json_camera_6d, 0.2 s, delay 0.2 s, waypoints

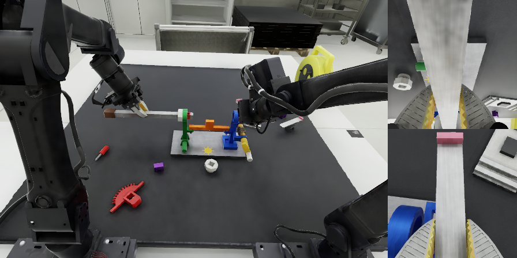R 163 -45 642, -11 7 99, 99 -6 11, 20. L -156 -53 641, 48 67 57, 2 -65 76, 16. Camera 522, 4 -76 -65
{"right": {"position": [0.163, -0.045, 0.642], "rotation": [-0.063, -0.996, 0.066, 0.992, -0.055, 0.112], "gripper": 0.020}, "left": {"position": [-0.156, -0.053, 0.641], "rotation": [-0.880, 0.351, 0.320, 0.015, -0.653, 0.757], "gripper": 0.016}}

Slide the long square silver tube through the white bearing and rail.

{"right": {"position": [0.163, -0.044, 0.642], "rotation": [-0.059, -0.995, 0.077, 0.991, -0.049, 0.122], "gripper": 0.000}, "left": {"position": [-0.144, -0.052, 0.640], "rotation": [-0.882, 0.344, 0.322, 0.020, -0.654, 0.756], "gripper": 0.000}}
